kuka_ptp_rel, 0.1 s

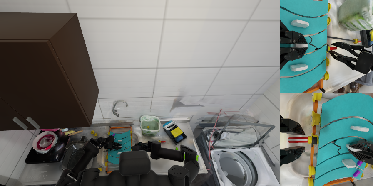R joints -49 -44 84 -120 -6 49 23, 382 -15 48, 30 44 -85, 93 8 37, 31. L joints -6 44 -20 -105 2 18 -66, 377 143 82, 6 -71 -70, -100 -8 0, 8. Camera -107 -14 1352, 70 -3 -72, -1 -100 3

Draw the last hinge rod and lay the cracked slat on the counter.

R: PTP_REL {A1 -0.02, A2 -0.13, A3 -0.05, A4 -0.18, A5 0.00, A6 0.03, A7 0.00}
R: GRIP(0.0)
L: GRIP(0.0)
